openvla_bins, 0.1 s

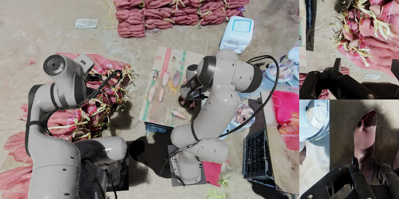R 320 10 1265, 18 58 79, -97 -4 26, 30. L -306 -98 859, -4 2 100, -100 5 -4, 89. Camera 1138, 0 -47 -88

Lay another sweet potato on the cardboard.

128 128 129 128 128 128 142 128 128 128 128 128 128 255
